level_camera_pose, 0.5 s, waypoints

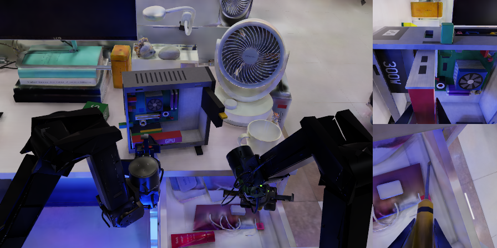R 239 736 570, 33 87 38, 93 -24 -27, 18. L -64 603 653, -6 1 100, -2 -100 1, 18. Camera 699, 3 64 77, 100 -5 0
R560684392533587538593476473018 L484651413494501600498400501018

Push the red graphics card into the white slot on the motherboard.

R560684392533587538593476473000 L483651416495500600499400500000
